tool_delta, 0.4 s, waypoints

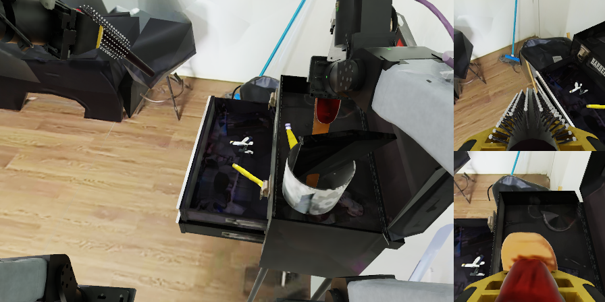R 196 347 452, 14 62 78, 99 -2 -16, 12. L -216 242 444, 45 51 73, 82 9 -56, 13. Camera 571, 0 78 62, 100 0 0

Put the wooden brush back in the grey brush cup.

R464495513503491501488 L500500500499500500487
